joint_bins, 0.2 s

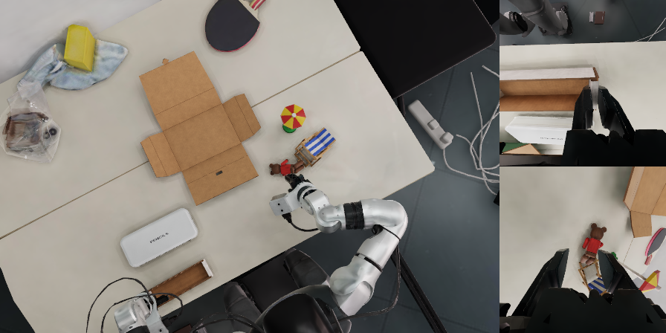R joints -58 -76 56 -40 12 65 36, 280 -172 65, 45 5 -89, 89 -4 45, 42. L joints -69 92 -76 9 74 -68 -2, 202 310 30, 1 0 -100, 2 100 0, 9. Camera 223 -8 1354, 12 -7 -99, -50 -87 0

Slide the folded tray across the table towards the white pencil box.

140 149 104 133 140 164 108 134 132 128 128 126 126 133 126 14
